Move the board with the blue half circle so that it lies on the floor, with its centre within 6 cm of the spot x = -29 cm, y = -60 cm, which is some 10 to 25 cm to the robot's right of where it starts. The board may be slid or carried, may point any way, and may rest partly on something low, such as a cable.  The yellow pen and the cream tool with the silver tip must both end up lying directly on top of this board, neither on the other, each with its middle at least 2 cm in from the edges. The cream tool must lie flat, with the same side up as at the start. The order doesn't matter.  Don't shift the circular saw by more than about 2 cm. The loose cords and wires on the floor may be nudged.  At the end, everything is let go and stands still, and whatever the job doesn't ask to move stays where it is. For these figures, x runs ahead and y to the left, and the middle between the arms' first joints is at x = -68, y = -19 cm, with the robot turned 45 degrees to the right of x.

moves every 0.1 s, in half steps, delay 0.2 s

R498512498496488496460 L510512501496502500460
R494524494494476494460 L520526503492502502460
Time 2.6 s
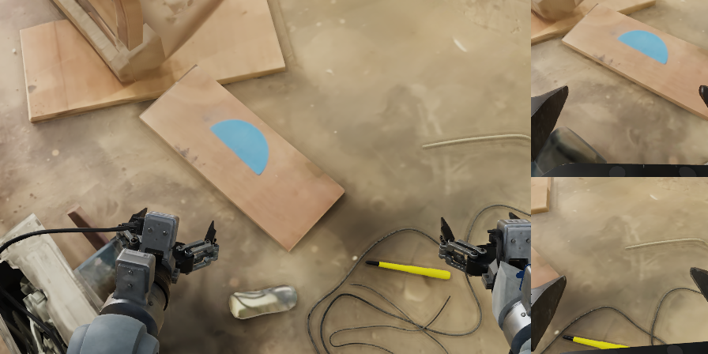C569 R576742335492558581600501508102e604686186 L467749337514562577598501481101e441690190

R495544490489460489460 L545556507484504505460
R489560487485446485463 L565580510476506505460e492532571
R497564488483442481475e617456587 L583598513472510504460e494538593
R495564488483442481487e602458598 L585608515470512508460
R495564486483440483500 L583604513470510508469
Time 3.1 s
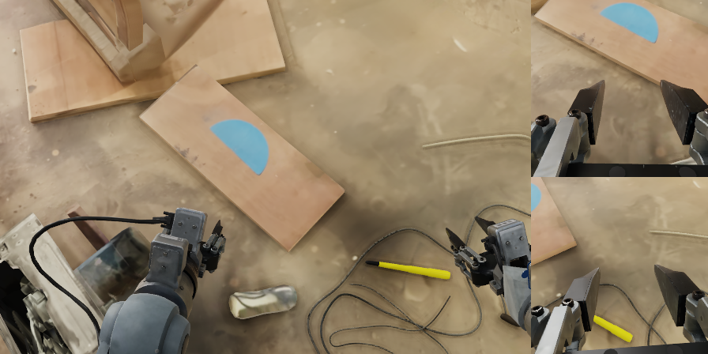C569 R572753332469568566589495546038e620680198 L479765338515574565597502476031e439694203

R495566486483442483500 L573594512473512510483e428500663
R499566488483442481500 L543568509483510509500
R497564488483442483500 L526544506490506507500
R500564492485442483500 L510524501494502502500e486494541
R499566490485442483500 L506506502e478490533
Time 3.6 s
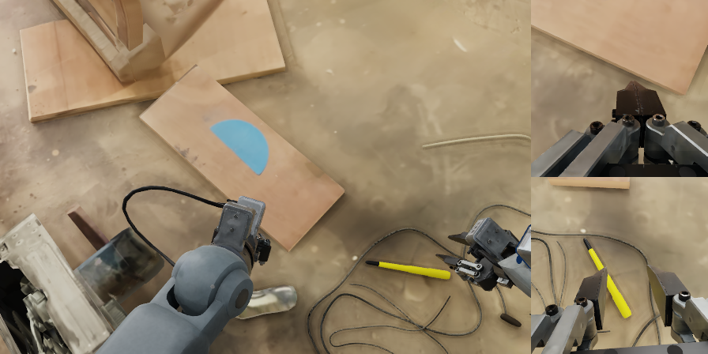C569 R568769327452582532549495587036e634675223 L494785339514586548596501471000e431697229

R500550494487456487500 L492500504
R502536498489470491500
R504520500496486494500 Le485492517
R502508502 Le485492517
R504504500
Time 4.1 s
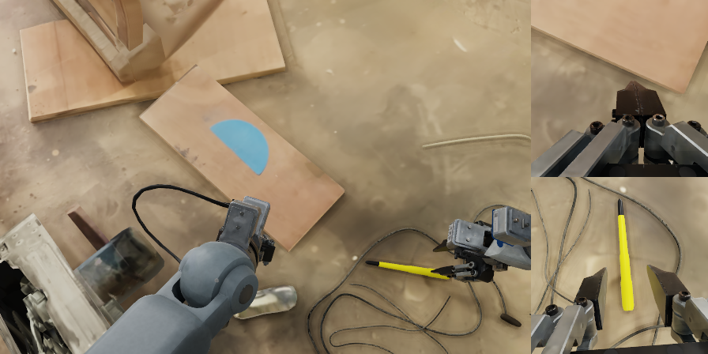C569 R567780325454588507516500599036e632676241 L495786339515587547595500470000e429696234

hold
hold
hold
hold
hold
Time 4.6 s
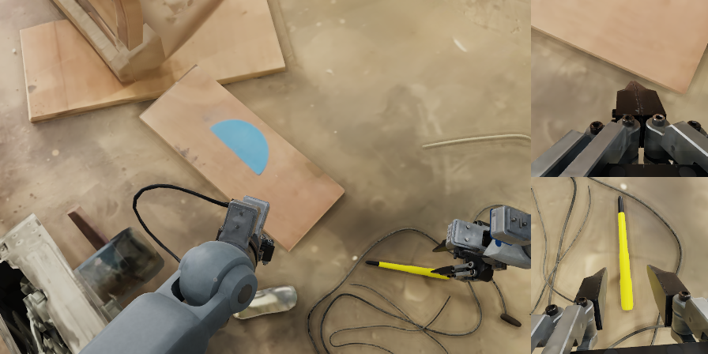C569 R567780325454589507516500599036e632676242 L495786340515587548595501470000e427695236

hold
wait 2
R498508500 L498514498
R494516500 L498526496
R486536501 L498542494
R482552503 L500550498e494494530
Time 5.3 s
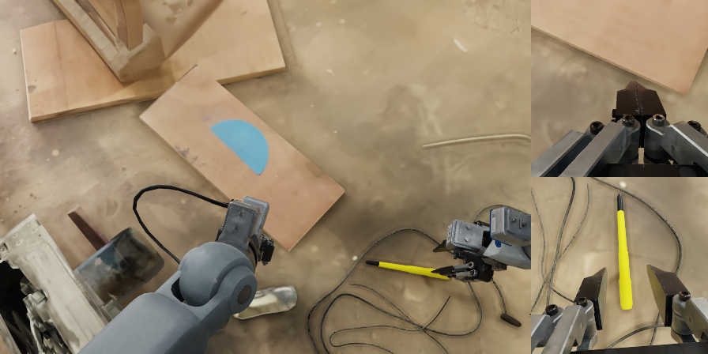C569 R567782325455589507516500599036e630677243 L494789339514587548595501470000e427695237

R484556499 L506552500e498496538
R490550501 L500548506
R494538502 L517528515
R498530502 L532510524
R500524500 L548500529
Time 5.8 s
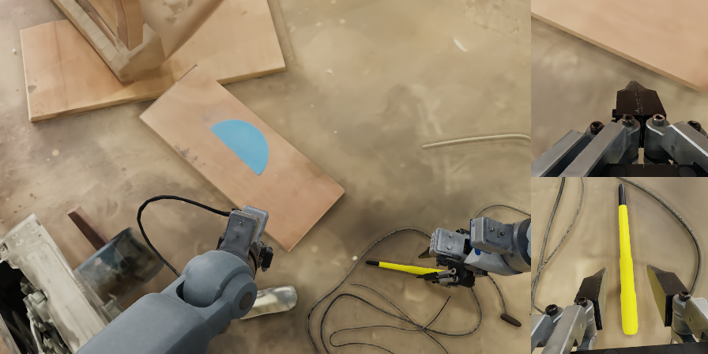C569 R563794325454589507516500599036e624682245 L495799341514587548595501470000e429695243

R500520500 L552500527e533504544
R500512500498502500465 L558498529e533502550
R498504502500502500465 L556496535
R498500502500500500477 L537488518
R496498500500500500488 L514480501500498500500
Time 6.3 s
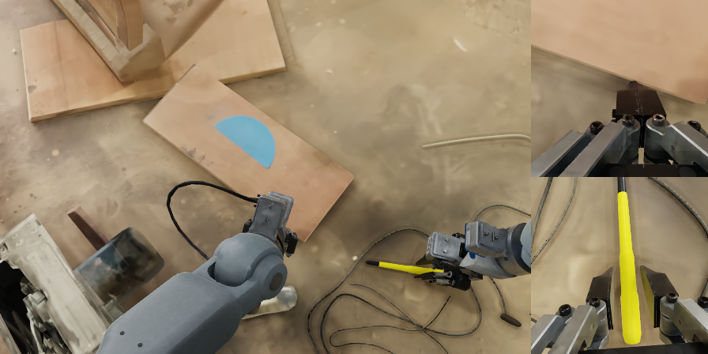C569 R564798325455589507517500599014e622683246 L507800348514587548595501470000e435696250

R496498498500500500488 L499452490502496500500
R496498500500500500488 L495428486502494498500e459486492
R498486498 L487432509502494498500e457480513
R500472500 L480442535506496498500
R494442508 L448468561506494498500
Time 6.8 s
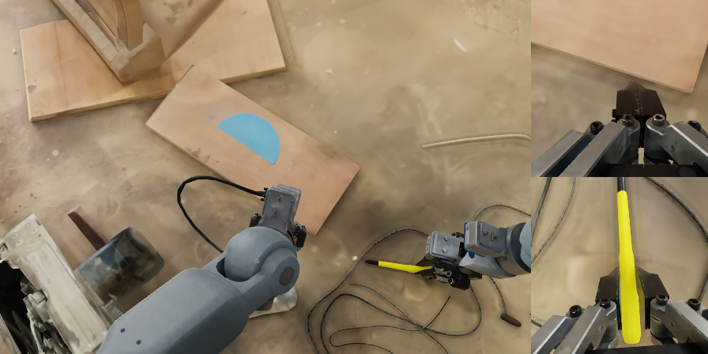C569 R564798325455589507517500599014e623683246 L506788348512587549597501474000e433695252

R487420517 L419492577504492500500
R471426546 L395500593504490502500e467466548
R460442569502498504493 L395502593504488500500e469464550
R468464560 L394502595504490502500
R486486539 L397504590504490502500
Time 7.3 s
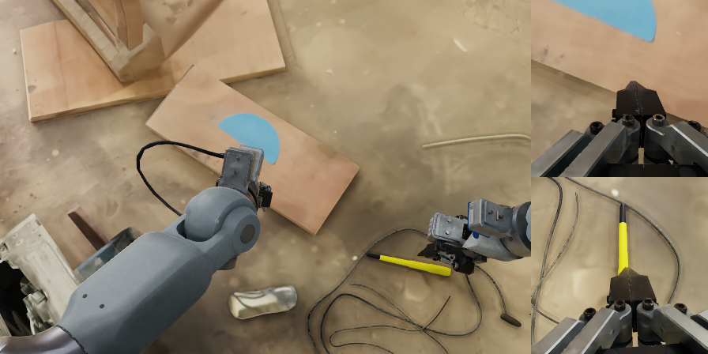C569 R559782333454589507516500599000e625680248 L487785367510584553598500481000e426689259

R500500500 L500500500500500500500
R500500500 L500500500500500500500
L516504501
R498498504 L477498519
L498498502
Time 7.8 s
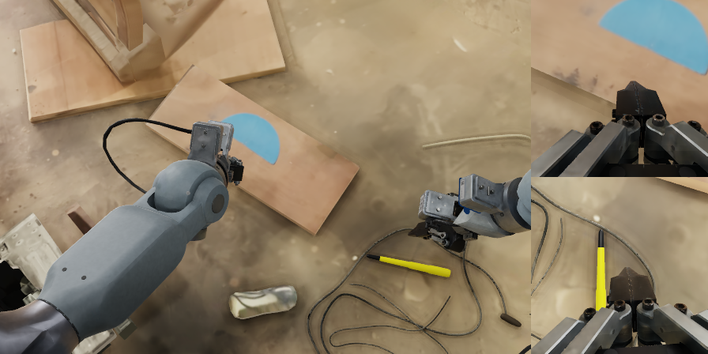C569 R557781337454589507516500599000e623681252 L478785376508584554599501484000e424686264

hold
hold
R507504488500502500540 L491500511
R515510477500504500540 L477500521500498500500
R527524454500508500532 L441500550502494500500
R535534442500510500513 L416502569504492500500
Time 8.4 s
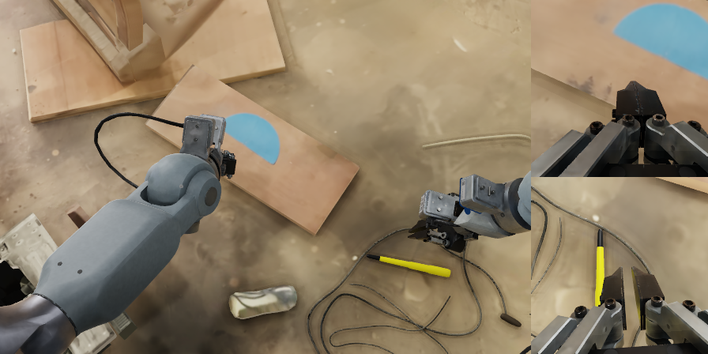C569 R559782335455589508517500598029e624681250 L476785378508584554599501484000e424685266

R523552455 L387502587504488502500
R505560480 L381504593502486502500
R500552494 L389502589504488502500
R506542496 L401502580504490502500
R504530500 L425508551500492502500
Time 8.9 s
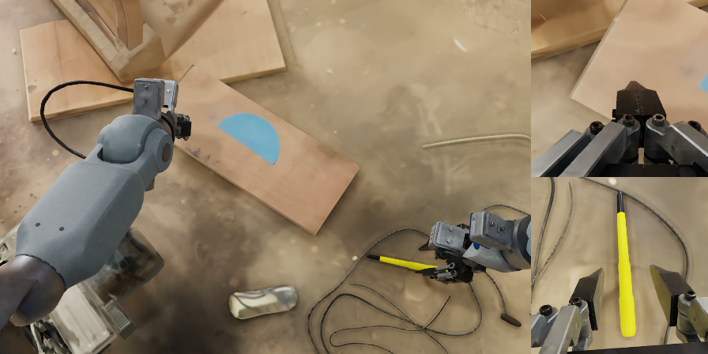C569 R563793327455589510521500598041e624682244 L453785399505581558600500492000e426680276

R502526502 L450504533500494502500
R502514502500500500460 L481504513
R502504502500500500460 L496502502
R502500504500500500472 L504502500
R500500502500500500488 L504502500
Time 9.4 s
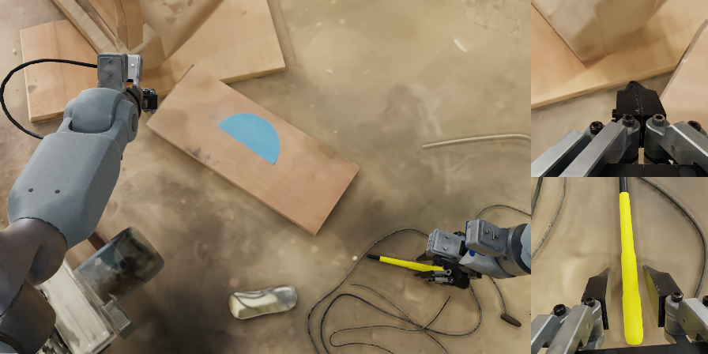C569 R564798327455589510521500598013e622684245 L441786407502581559600501496000e430677283

R498500500500500500488 L504502500
R498500500500500500488 L506500502
R498486500 L504500502
R498472500
R492442506
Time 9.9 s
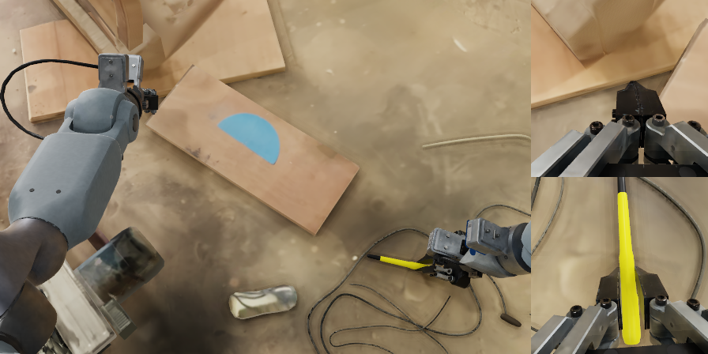C569 R564798327455589510522500598013e622683246 L442786407502581559600501496000e430677283

R487420513
R466426540
R449444559
R455464553
R474482534
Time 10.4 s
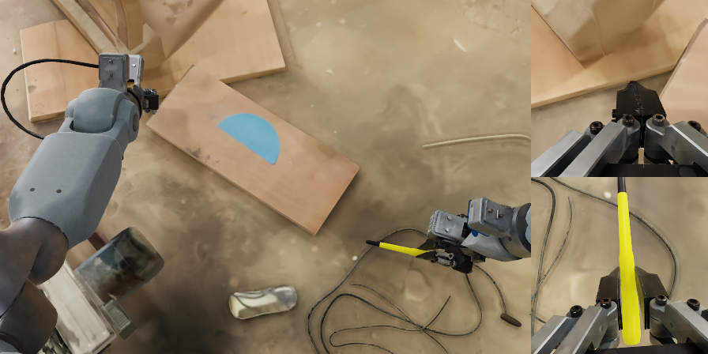C569 R559783333455589509522501598013e625681247 L442786407502581559600501496000e430677283

R493498514
R500502504
R504502498
hold
hold
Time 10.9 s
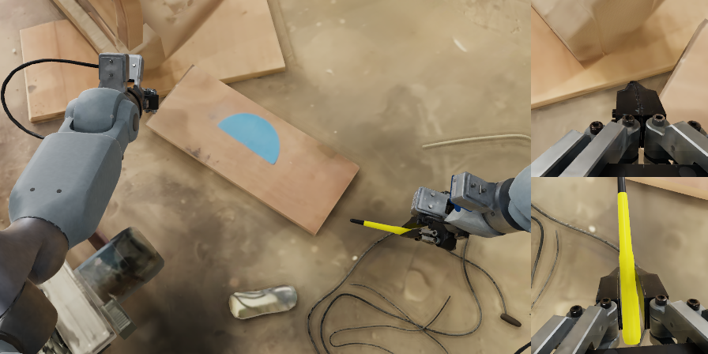C569 R555781338455589510522500598013e622682251 L442786407502581559600501496000e432677284

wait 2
L500514498500506500500
L502526496500512500500
L494544494498506502500
L490552497
L502544492
L499532484
L519526481492504500500
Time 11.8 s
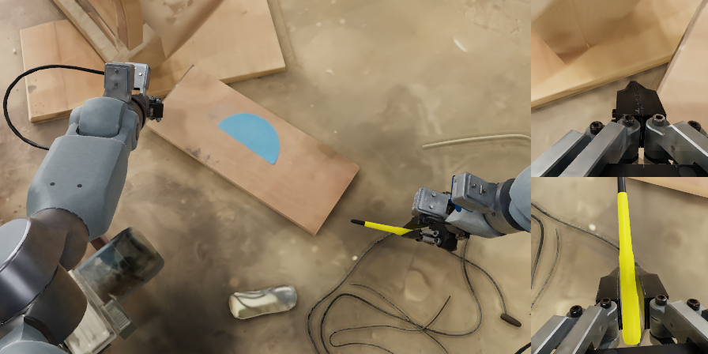C569 R555781338455589510522500598013e622682251 L444795406505581559600501490000e439677288

L545530477486510501500
L559520476490520501500
L570516470496530500500
L561512456496524500500
L561512446494516500500
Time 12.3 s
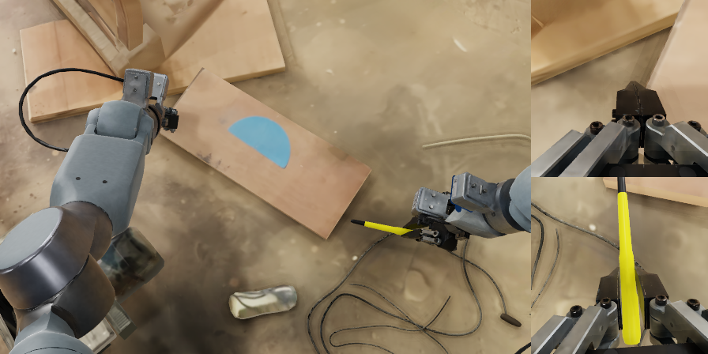C569 R555781338455589510522500598013e622682251 L454799402511584553597502477000e443677289

L571510444492516498500
L573506445492516498500
L567502452496512500500
L569504452496512498500
L573506451496510496500
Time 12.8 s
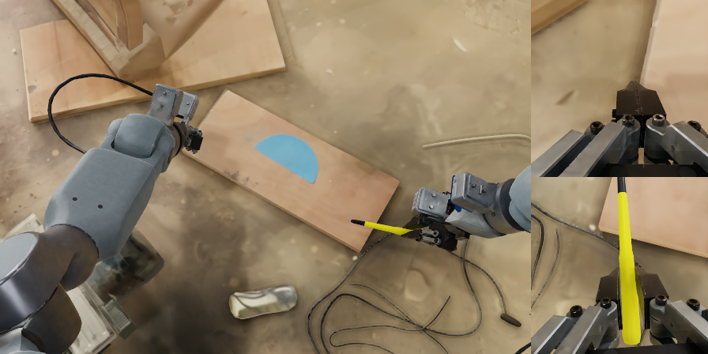C569 R555781338455589510522500598013e622682251 L466800392515586548594503466000e436680283

L567506456498508498500
L544500467498510498500
L521492479498510498500
L494460492498518500500
L486432501498526502500
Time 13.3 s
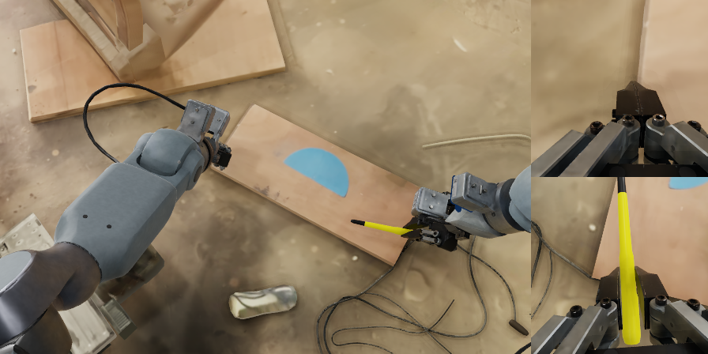C569 R555781338455589510522500598013e622682251 L479799384520587546591501459000e431680280

L495428488500528502540
L518440461500530500540
L531472410498536500540
L533486386500538500540
L536498364498540500534
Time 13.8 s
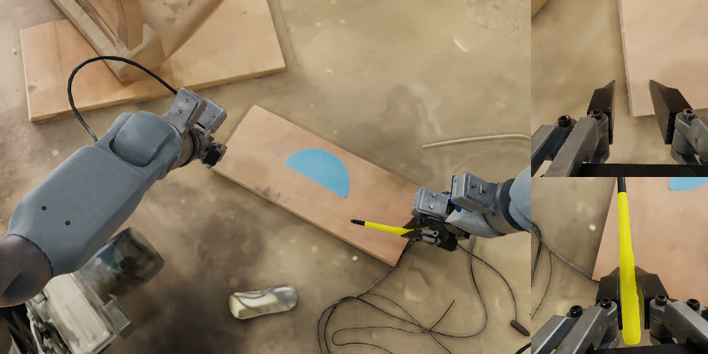C569 R555781338455589510522500598013e622682251 L479785376530587539577502436040e417673277

L539498357498542500521
L540494361498542500508
L540496359496542500500
L538494359498542500500
L536494360498542500500
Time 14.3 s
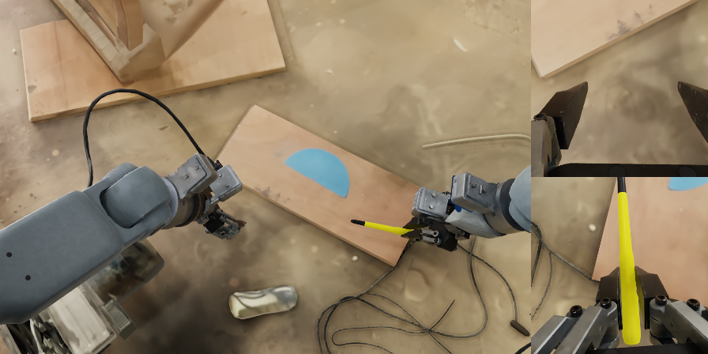C569 R555781338455589510522500598013e622682251 L488784343541588524548502412074e404666269

L532496370496538500500
L529496386498534500500
L519496421498522500500
L511496447498514500500
L503498478500506500500
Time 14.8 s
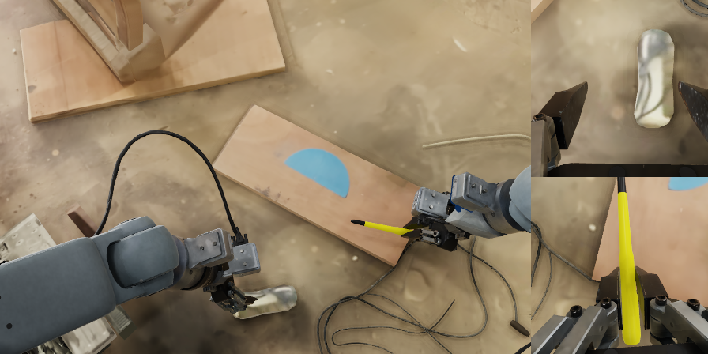C569 R555781338455589510522500598013e622682251 L495783314546588510519501402074e399662266

L500500492
L498500498
hold
hold
hold
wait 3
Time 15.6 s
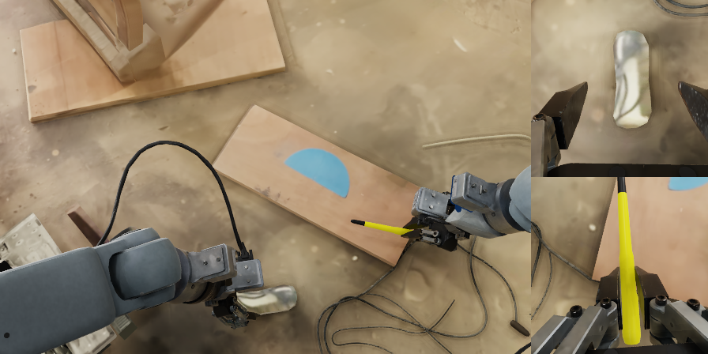C569 R555781338455589510522500598013e621682252 L496783311546588508516501401074e399662265

hold
R489500513 L502508500
R479500525500504500490 L504516502
R451500555500508500490 L512538501
R435502578500512500490 L516556501
R435522578502510500490 L512562495498498502500
R456548563502508498490 L506556498
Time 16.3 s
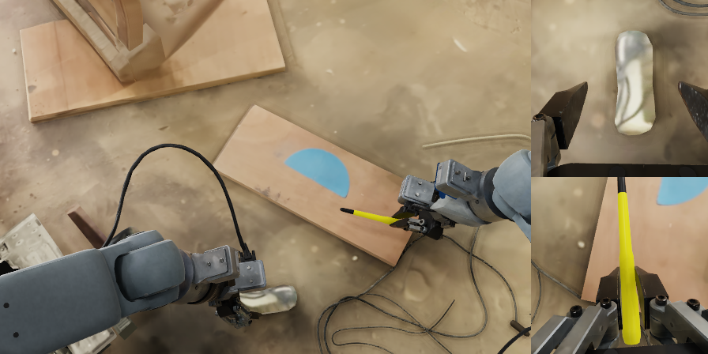C569 R546781347455589511526501596013e615684257 L499789311547588509516501401074e401665266

R484560529 L504544500
R499554510 L500536500
R510544501 L498528498
R504530500 L500524498
R502514504500502500523 L500516498500500500460
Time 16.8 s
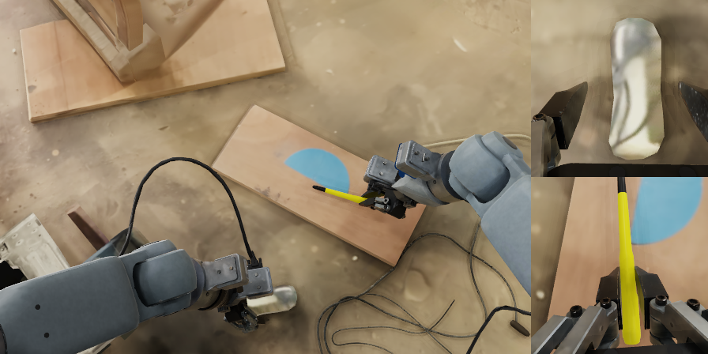C569 R540792355456589514529500596013e602687266 L499799312546589509518501402074e407670267

R502504504500500500523 L500508498500500500460
R500500504500500500518 L500504498500502500460
R500498504500500500505 L502502498500502500460
L502502498500500500460
L500502500500500500460
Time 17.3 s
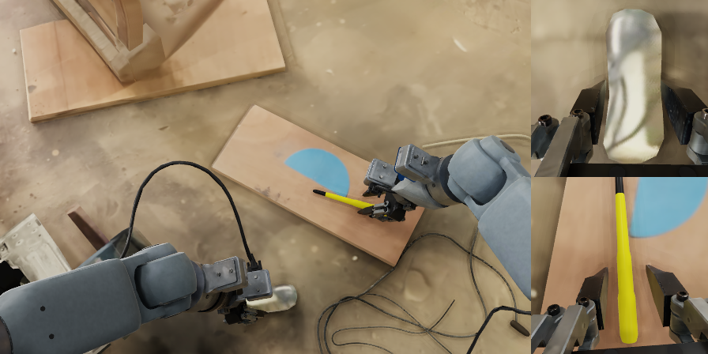C569 R540794355456589514530500595034e601687267 L499801311546588509518501402044e408671267

L500502498
R498490500
R498478500
R502448500 L500488498
R504428496 L500474498
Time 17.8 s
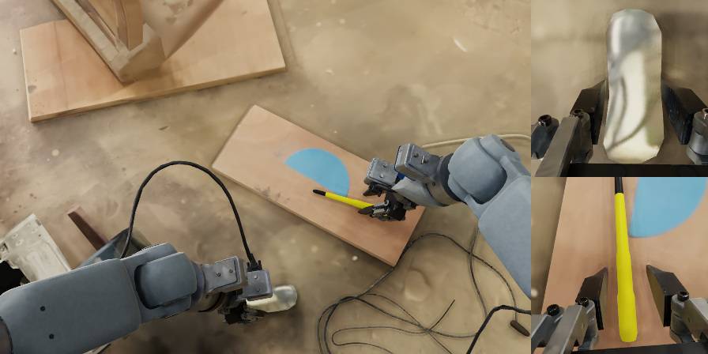C569 R541792355457589513530500595034e603686266 L499801311546588509518501402044e407670267

R527428484502500502540 L501442510
R548438469502498502540 L503418524
R566456460500500500540 L505422556
R560462462502500502537 L505440578e501488518
R540474472502498502526 L498466570e507496516
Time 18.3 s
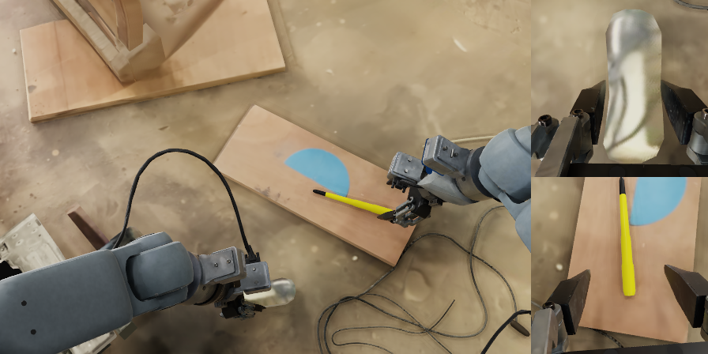C569 R551777350457589513530501595076e615683260 L499789314546589508517500402044e404666268

R527484482500498500513 L499482552
R506490492 L499494522
R502496498 L501494512
L502496504
L504496504
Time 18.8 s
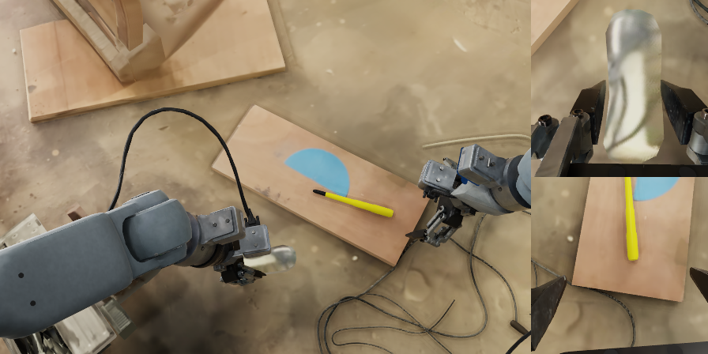C569 R557774346456589513530500596101e622681254 L498784324545589509518501402044e404665271

L504496504
L504496504
L502496504
L502498502
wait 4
L503500516
L506500530500496500490
L512500571500490500490
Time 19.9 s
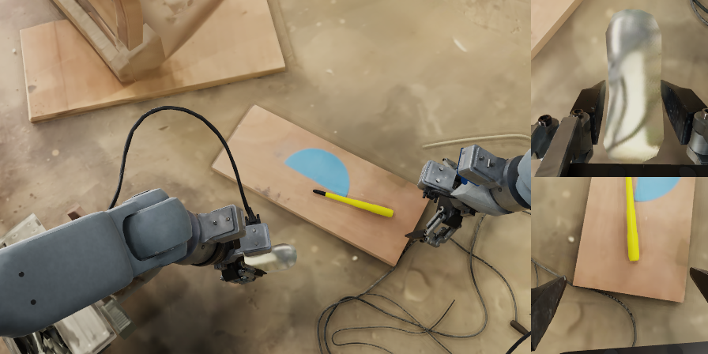C569 R557774346456589513530500596101e622681254 L499784325546588508517500402044e406666272

L514502599500486502490
L518500631502484502490
L517504641502482502490
L515506645502480502490
L512508640500480502490
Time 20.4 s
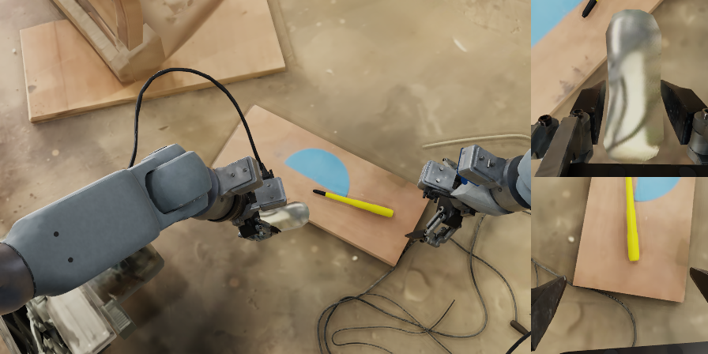C569 R557774346456589513530500596101e622681254 L506783350545588514528500404044e418669282

L505532608500486502490
L497554582500488502490
L482564539498492504490
L479556513500496504490
L480544501
